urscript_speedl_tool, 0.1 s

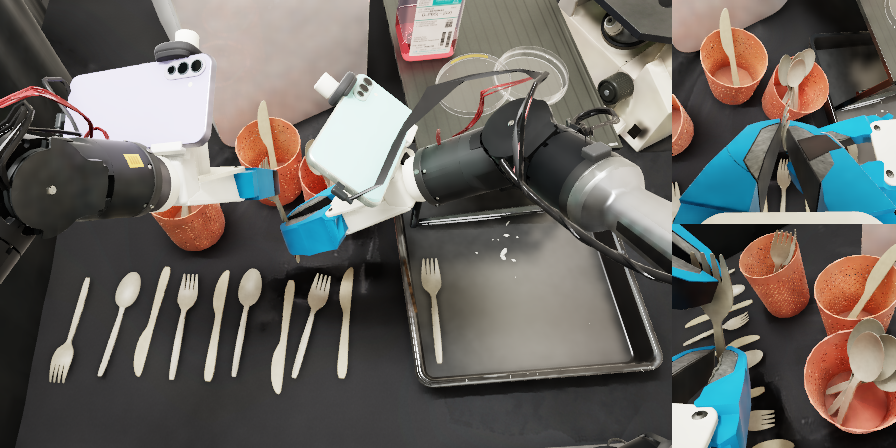R -68 568 293, -74 66 12, 40 30 87, 7. L -95 512 323, 35 79 50, 94 -30 -19, 4. Camera 715, -2 89 46, 100 3 0

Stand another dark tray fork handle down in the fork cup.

speedl(in_tool([-0.002, 0.001, -0.017, 0.00, 0.00, 0.00]), a=5) # right
rq_move(215) # right
speedl(in_tool([0.001, 0.008, 0.002, 0.00, 0.00, 0.00]), a=5) # left
rq_move(255) # left
